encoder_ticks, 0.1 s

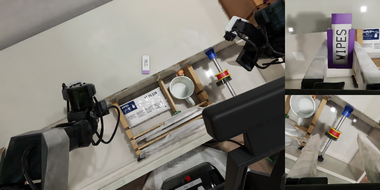R joints 21 87 -57 6 -10 -24, 368 -225 145, 33 11 -94, 56 -83 10, 56. L joints -16 104 -57 -14 14 -7, 402 238 39, 35 0 -94, -3 -100 -1, 34. Camera 251 119 762, 17 -7 -98, -40 -92 0
2284,3039,1394,2122,1937,1776,56,1866,3226,1401,1888,2210,1968,34

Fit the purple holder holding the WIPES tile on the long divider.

2215,3002,1375,2146,1970,1809,56,1804,3242,1476,1808,2262,1915,0
